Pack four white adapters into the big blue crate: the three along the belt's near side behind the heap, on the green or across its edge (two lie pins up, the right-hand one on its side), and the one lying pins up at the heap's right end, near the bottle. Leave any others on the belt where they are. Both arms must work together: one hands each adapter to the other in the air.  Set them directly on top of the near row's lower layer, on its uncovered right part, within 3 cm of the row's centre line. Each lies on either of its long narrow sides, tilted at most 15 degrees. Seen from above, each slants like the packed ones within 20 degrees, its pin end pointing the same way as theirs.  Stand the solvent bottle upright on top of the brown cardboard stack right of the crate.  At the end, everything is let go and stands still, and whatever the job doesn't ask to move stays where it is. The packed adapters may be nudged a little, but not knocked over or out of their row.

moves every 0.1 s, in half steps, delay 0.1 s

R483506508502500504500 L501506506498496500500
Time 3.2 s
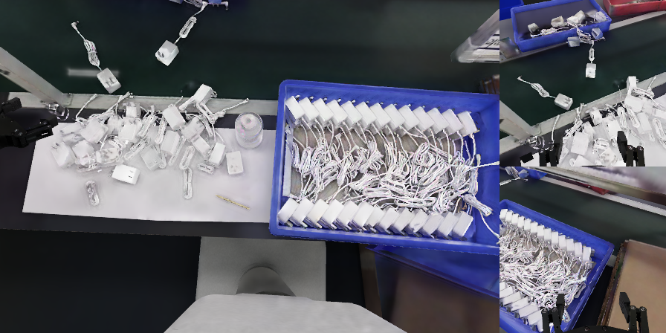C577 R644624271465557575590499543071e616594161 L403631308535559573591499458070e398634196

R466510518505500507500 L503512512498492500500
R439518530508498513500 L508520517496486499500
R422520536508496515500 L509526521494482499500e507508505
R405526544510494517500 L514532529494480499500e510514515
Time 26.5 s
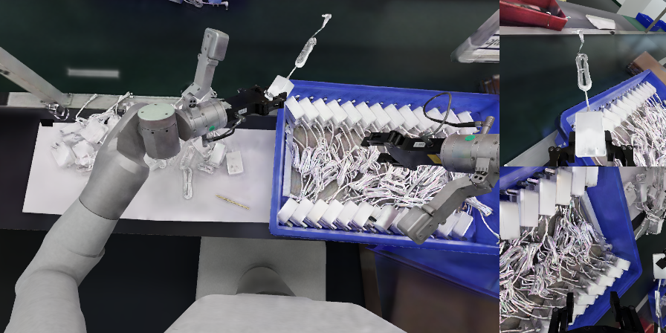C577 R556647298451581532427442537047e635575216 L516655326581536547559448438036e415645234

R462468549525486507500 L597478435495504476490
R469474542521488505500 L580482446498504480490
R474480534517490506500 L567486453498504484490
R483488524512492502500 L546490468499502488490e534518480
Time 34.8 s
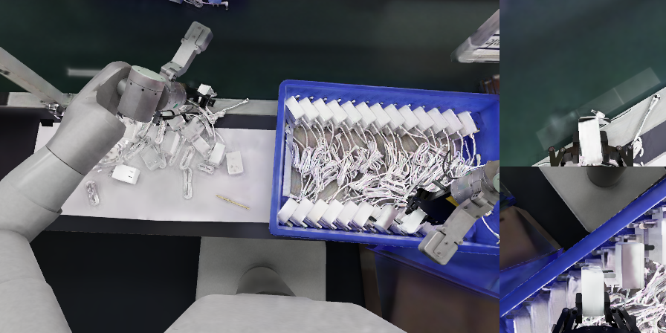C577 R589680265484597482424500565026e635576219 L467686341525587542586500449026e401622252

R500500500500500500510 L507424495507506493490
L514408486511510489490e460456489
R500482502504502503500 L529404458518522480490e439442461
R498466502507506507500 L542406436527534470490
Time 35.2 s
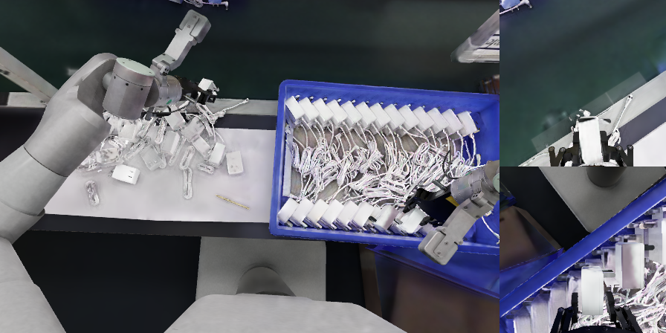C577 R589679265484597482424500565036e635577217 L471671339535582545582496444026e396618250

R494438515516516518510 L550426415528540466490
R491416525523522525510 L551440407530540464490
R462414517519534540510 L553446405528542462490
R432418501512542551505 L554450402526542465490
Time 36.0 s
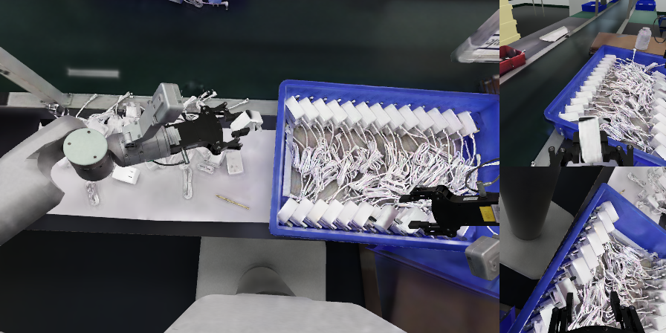C577 R570651264432573506465460584048e630593184 L496641303592526529531499405026e381605230

R432440488498508567500e501476490 L557444410527542460490e520558501
R437446484496504563500 L558440414527540458490
R438446486498502565500 L560438414529540458490
R438442488500500566500 L562438414529540458490
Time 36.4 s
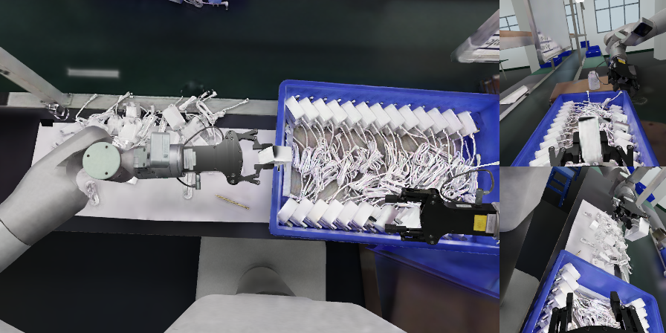C577 R554635262404526511496448585048e630591183 L509627282600491496498519402026e387617232

R442446489502500560500 L558442418526540463490
R444448491501498556500 L555442425526538465490
R453454494502498548500 L545450440522530469490e566564530
R461464495503496538500e494556517 L538460449517524474490e562554525
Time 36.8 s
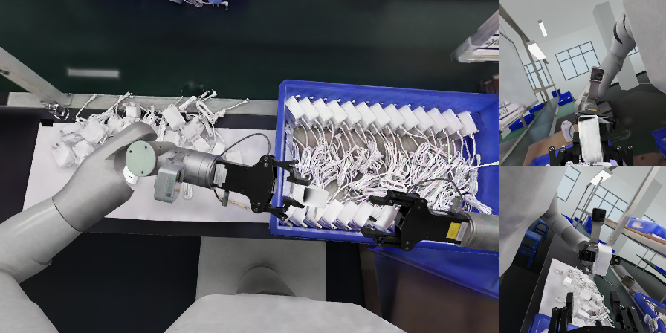C577 R544625260402487512517450585048e632592190 L519617267591472469481537409026e397628238

R472468500503498528500e480576482 L526468466512516480490
R481468508507502521500 L519478475508512487490
R491482505503502512500 L509490489505506493490
R496492502e491518491 L504496498
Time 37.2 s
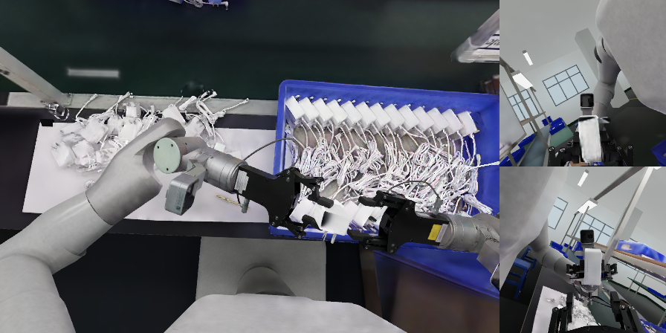C577 R538620260405470511525453585048e630602191 L524612260583464456475547415026e405635242

R500496500e495510493
R500496502
hold
hold
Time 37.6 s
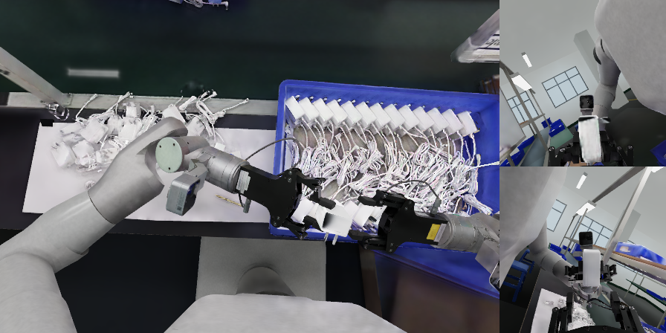C577 R538620260405469511525453585048e629604190 L524612260583465456475547415026e406635242

hold
R488492500
R478486501
R468480502e477540477
R460478503e470550473
R468478504
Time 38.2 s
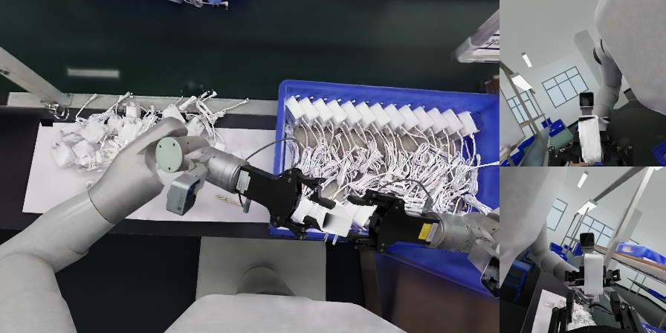C577 R533618260405470511524454585048e627607188 L524612260583464456475547415026e406635242

R476482505
R484490502
R488492500e485524490
R494498501502500500460e485520490
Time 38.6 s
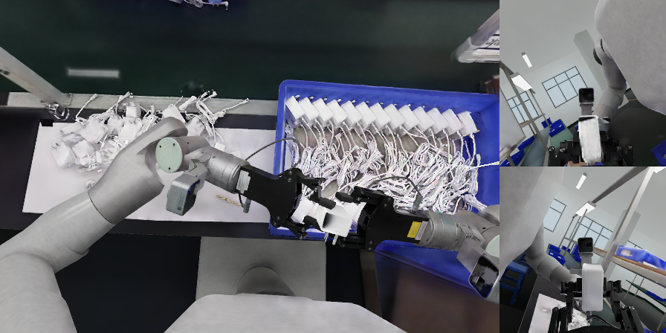C577 R529616260405470511525453585048e624612186 L524612260583464456475547415026e406635242

R498496502502500500460
R500498502500500500464
R500500500500500500476
R500500500500500500476
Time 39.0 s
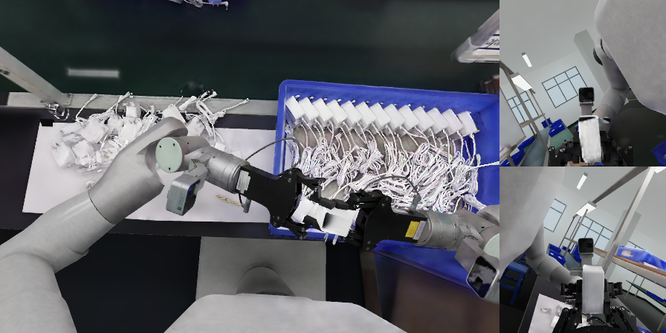C577 R528615260405469511525453585026e623614185 L524612260583464456475547415025e406635242

R500500500500500500476
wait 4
L498500500500500500518
L498500500500500500518
L500500500500500500516
L500502498500500502505
